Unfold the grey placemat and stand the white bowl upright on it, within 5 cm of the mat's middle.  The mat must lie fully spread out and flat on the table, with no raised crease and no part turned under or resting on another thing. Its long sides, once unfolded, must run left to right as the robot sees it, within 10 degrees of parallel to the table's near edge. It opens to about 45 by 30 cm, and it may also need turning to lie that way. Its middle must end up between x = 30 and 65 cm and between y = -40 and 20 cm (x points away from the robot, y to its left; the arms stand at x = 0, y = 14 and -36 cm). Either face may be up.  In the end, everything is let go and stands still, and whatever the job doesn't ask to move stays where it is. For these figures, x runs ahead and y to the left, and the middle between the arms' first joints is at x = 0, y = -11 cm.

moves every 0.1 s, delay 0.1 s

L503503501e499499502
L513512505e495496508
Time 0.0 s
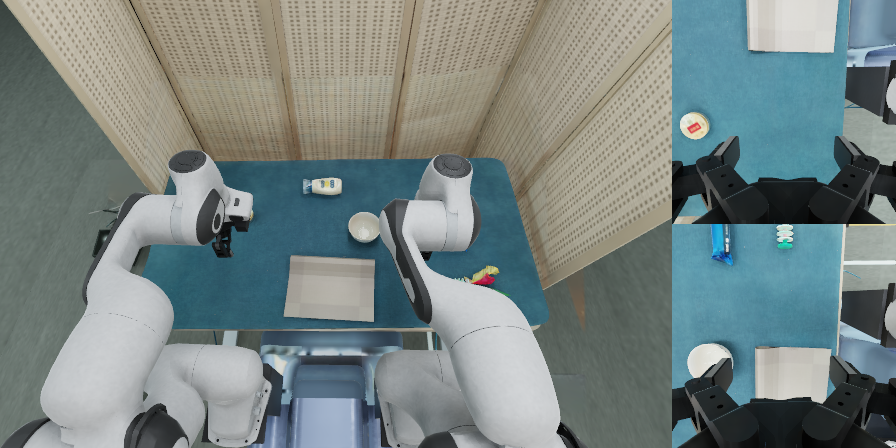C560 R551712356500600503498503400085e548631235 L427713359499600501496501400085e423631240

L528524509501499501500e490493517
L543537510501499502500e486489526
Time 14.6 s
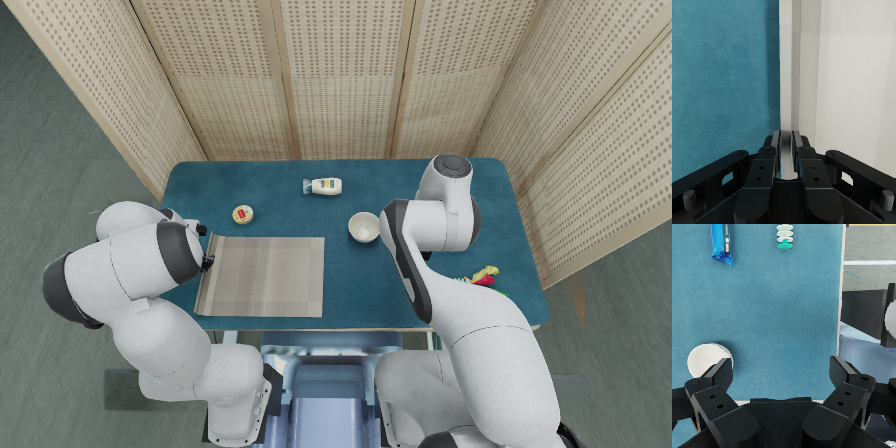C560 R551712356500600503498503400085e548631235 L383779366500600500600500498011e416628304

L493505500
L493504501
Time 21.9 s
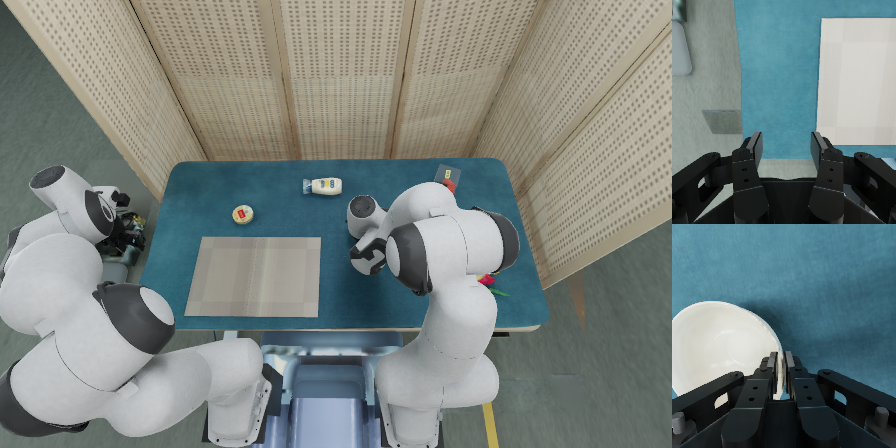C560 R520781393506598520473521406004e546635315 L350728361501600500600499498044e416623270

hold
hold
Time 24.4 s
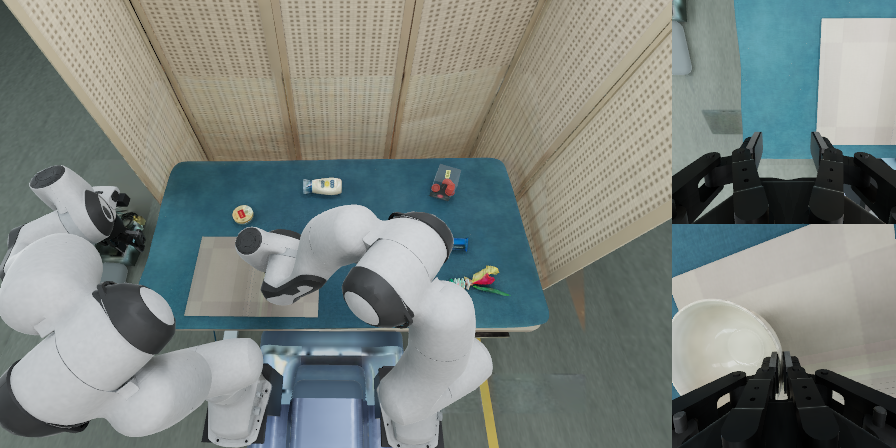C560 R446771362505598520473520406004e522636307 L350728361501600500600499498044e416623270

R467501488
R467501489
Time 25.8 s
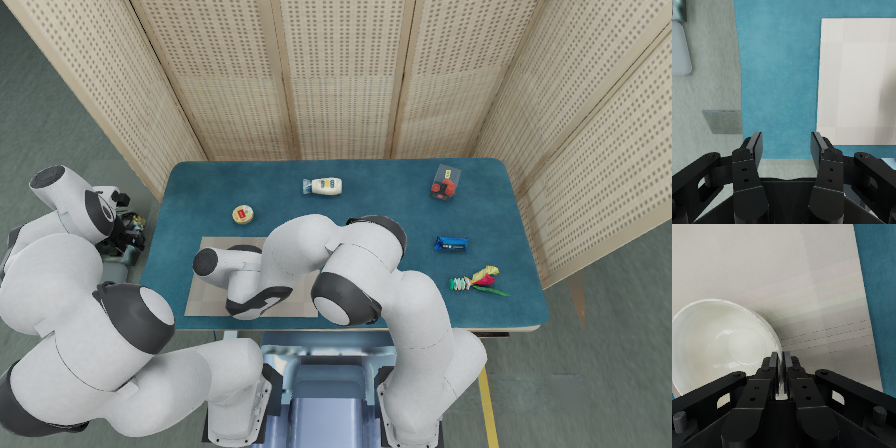C560 R424778353506598520473521406004e508646311 L350728361501600500600499498044e416623270

R496506499
R498505502
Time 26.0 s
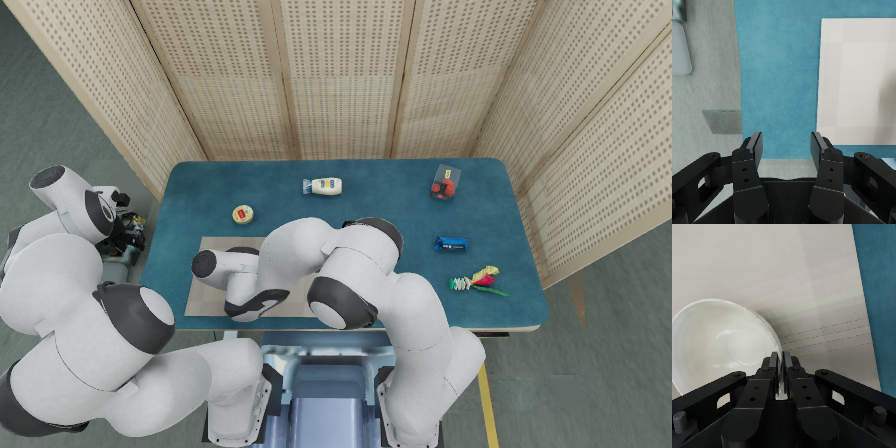C560 R423779352506598519473520406004e507646310 L350728361500600500600499498044e416623270

R498503502
R498500502
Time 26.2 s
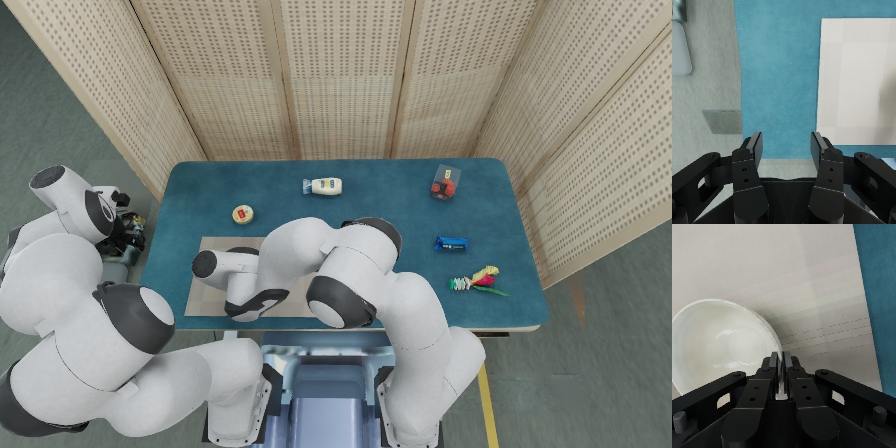C560 R423780352506598519473520406004e507647310 L350728361501600500600499498044e416623270

R498500501
hold
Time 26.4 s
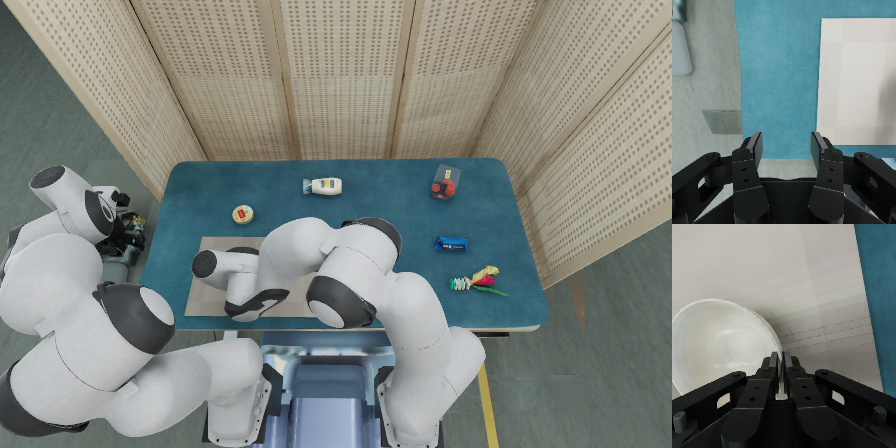C560 R423780352506598520473521406004e507647310 L350728361501600500600499498044e416623270

hold
hold
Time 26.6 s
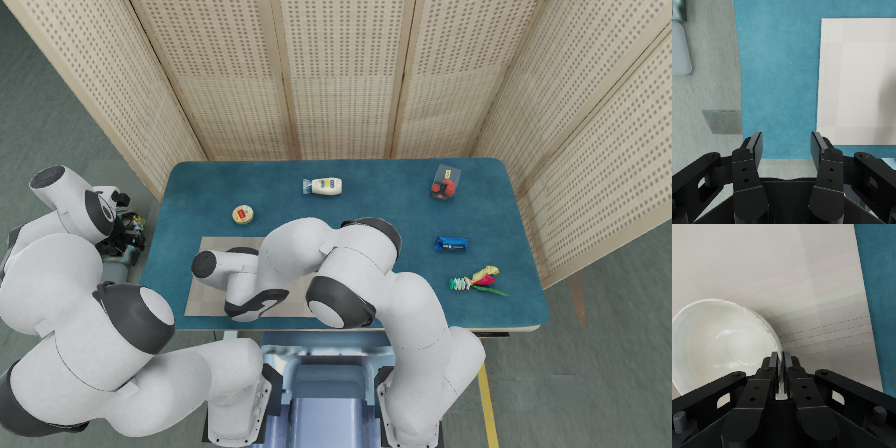C560 R422780352506598520473521406004e507647310 L350728361501600500600499498044e416623270

hold
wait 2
R500500500499501500531
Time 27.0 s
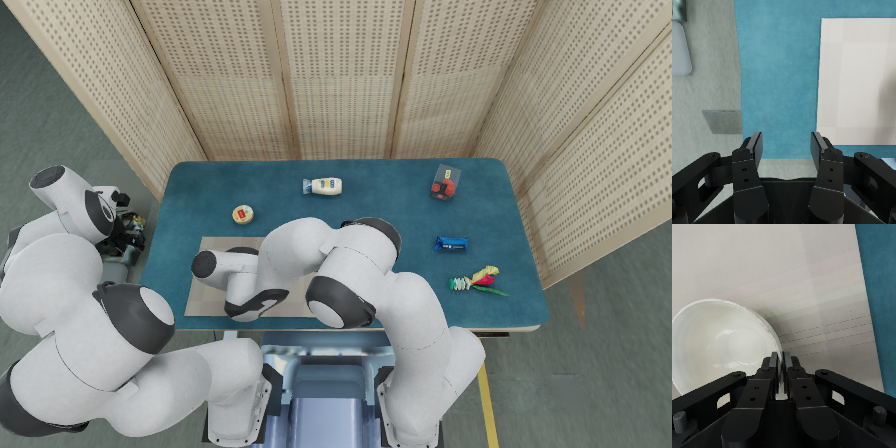C560 R422780352506598520473521406004e506647310 L350728361501600500600499498044e416623270

R500500500499501500531
R500500500499500500528
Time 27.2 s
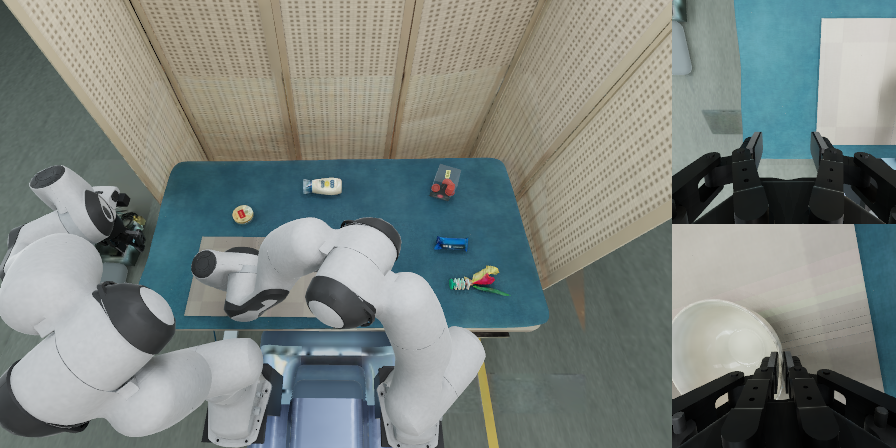C560 R422780352506598520472520406010e506647310 L350728361500600500600499498044e416623270

R501500500500500500520
R500484496500500500512
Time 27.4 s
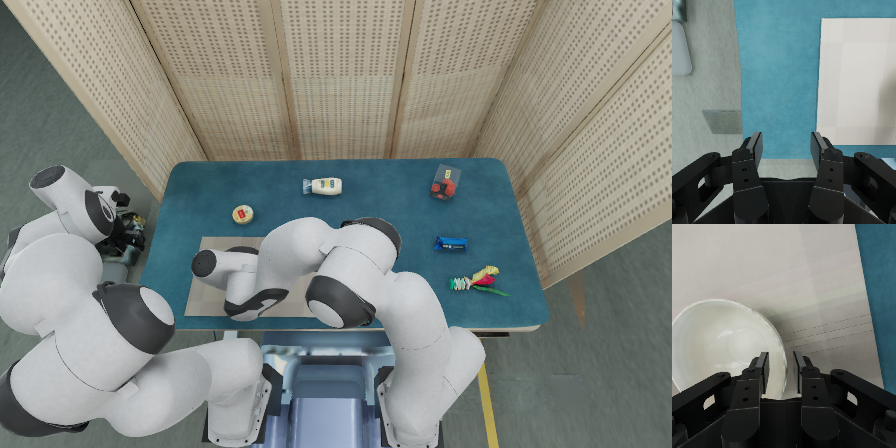C560 R422780353506598519473520406027e507647310 L350728361500600500600499498044e416623270

R499468493
R499456491e514478477
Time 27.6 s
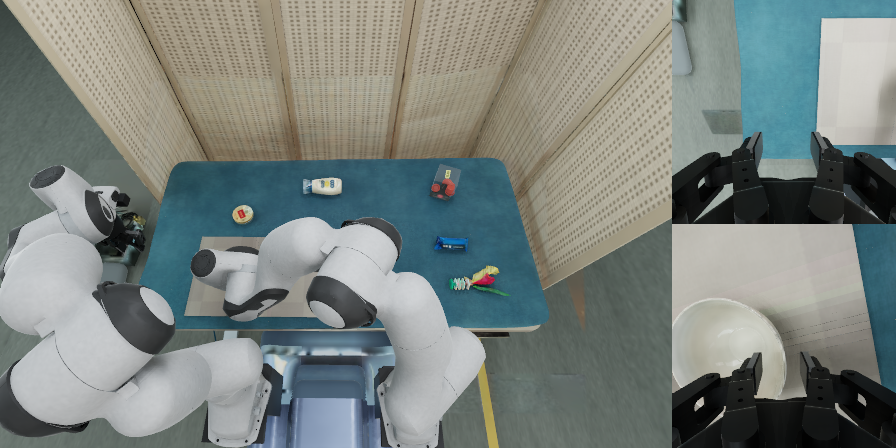C560 R422777352505598520473520406034e508645309 L350728361500600500600499498044e416623270

R500457491e513479477
R500463491
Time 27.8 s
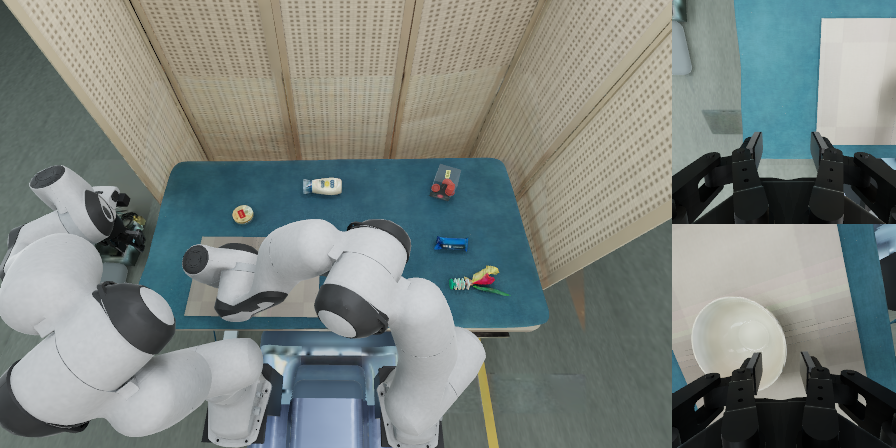C560 R421767350506598520473521406034e511641305 L350728361500600500600499498044e416623270

R500464492
R501478495
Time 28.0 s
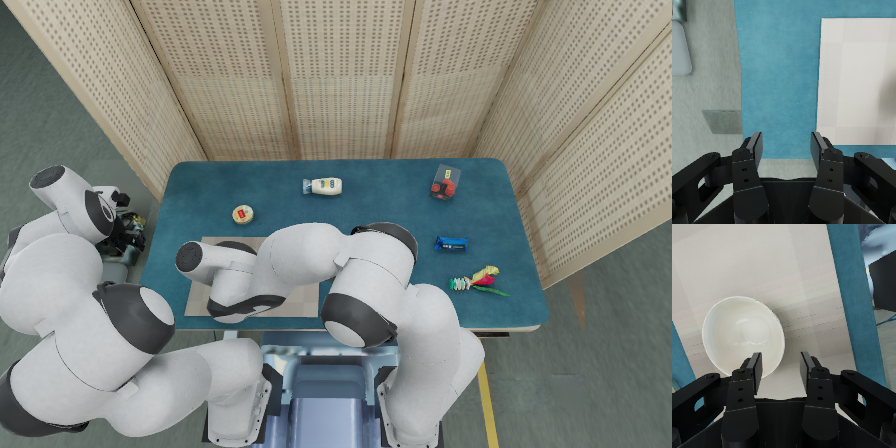C560 R421757348506598520473521406034e514637300 L350728361500600500600499498044e416623270

R501493498
R501505500
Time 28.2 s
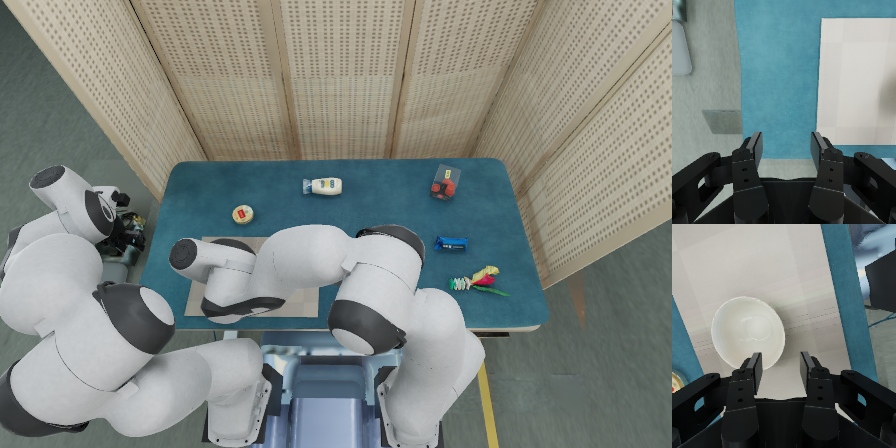C560 R421755347506598520473521406034e515636299 L350728361500600500600499498044e416623270

R500503501
hold
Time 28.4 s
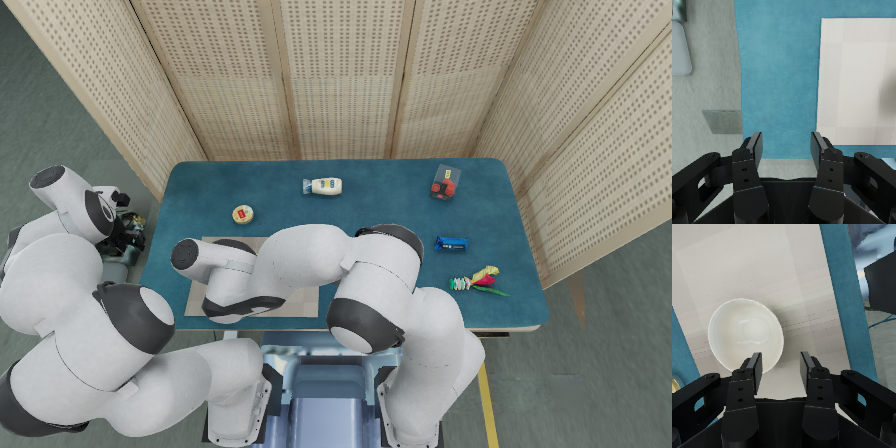C560 R421756347506598519473520406034e514636300 L350728361500600500600499498044e416623270

hold
hold
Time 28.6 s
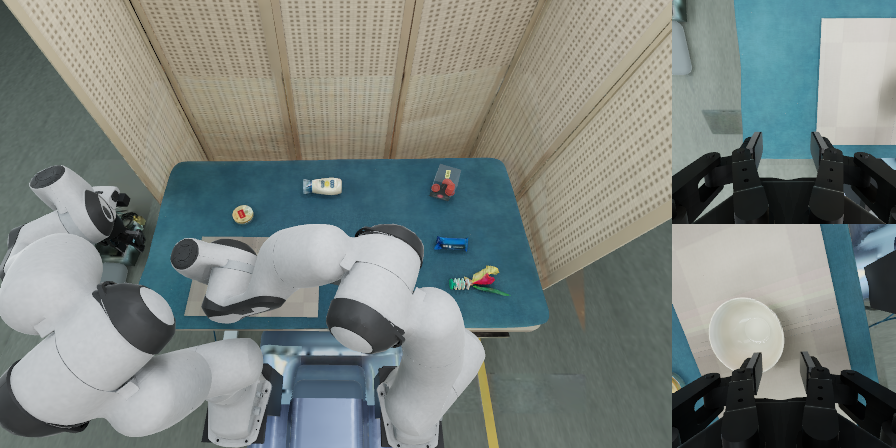C560 R421755348506598519473520406034e514636300 L350728361500600500600499498044e416623270

hold
hold
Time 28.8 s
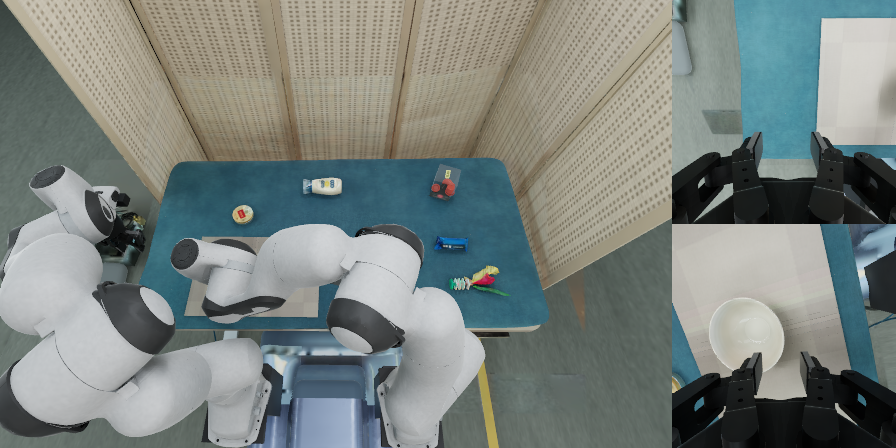C560 R421755348506598519473520406034e514636299 L350728361500600500600499498044e416623270

hold
hold
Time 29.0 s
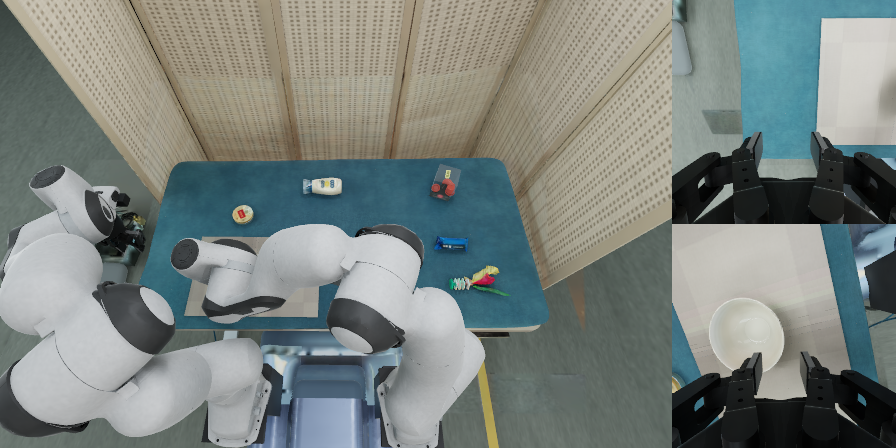C560 R421755348506598519473520406034e514636299 L350728361500600500600499498044e416623270

hold
hold
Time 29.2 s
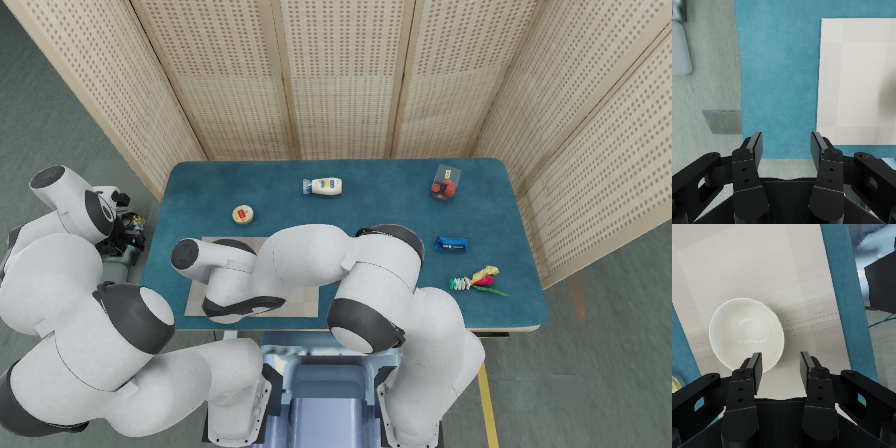C560 R421755348506598519473520406034e514636299 L350728361500600500600499498044e416623270

hold
hold
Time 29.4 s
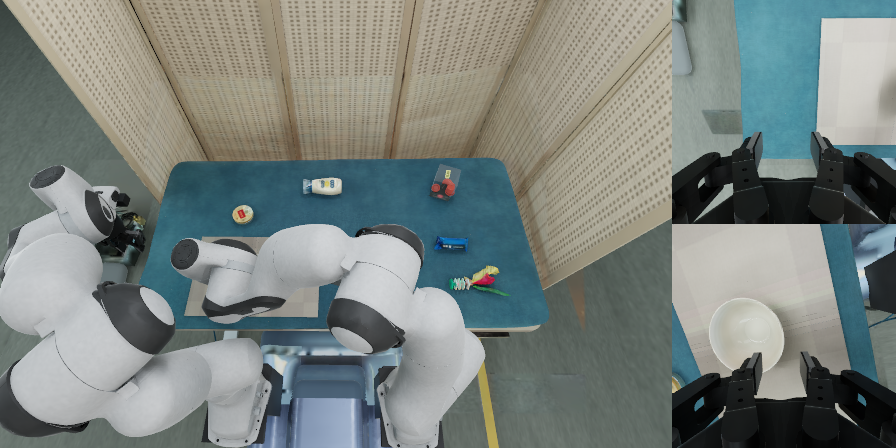C560 R421755348506598519473520406034e514636299 L350728361500600500600499498044e416623270

hold
hold
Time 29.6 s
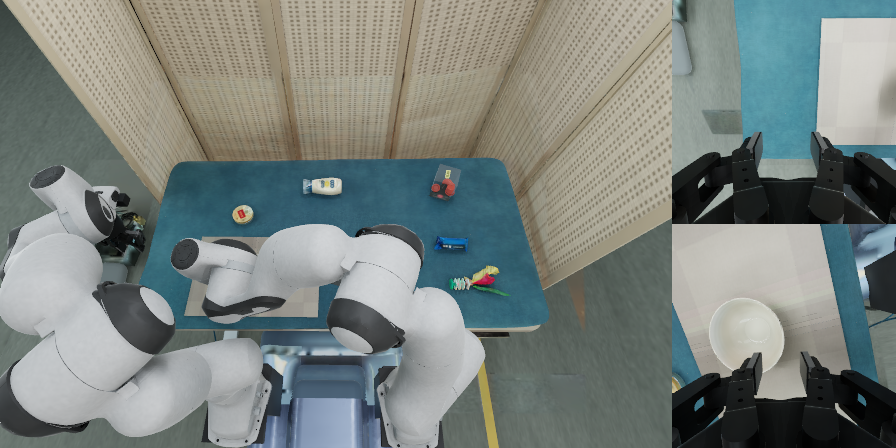C560 R421755348506598519473520406034e514636299 L350728361500600500600499498044e416623270

hold
hold
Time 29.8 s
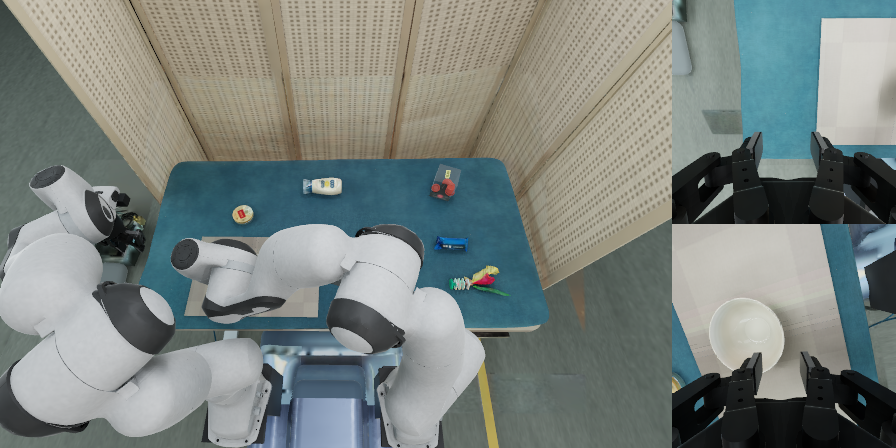C560 R421755348506598519473520406034e514636299 L350728361500600500600499498044e416623270

done
